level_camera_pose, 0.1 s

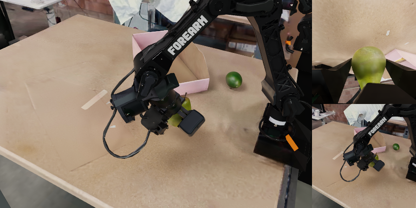R 75 496 574, 32 81 49, -69 -15 71, 72. Camera 579, 2 63 78, 100 -3 0
R519624394532581549431485571072

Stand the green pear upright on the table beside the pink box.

R519626392533580550430486570031
